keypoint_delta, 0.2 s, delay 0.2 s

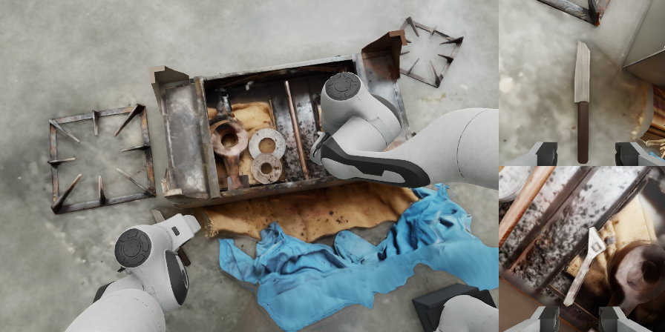R 241 939 273, 20 97 -11, 64 -4 77, 30. L -212 952 -6, 0 100 2, 83 -1 56, 43. Camera 1062, 0 98 21, 100 0 0

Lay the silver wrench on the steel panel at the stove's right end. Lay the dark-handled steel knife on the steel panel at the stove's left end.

R502511499498500497504499504 L500514500497500496504499501
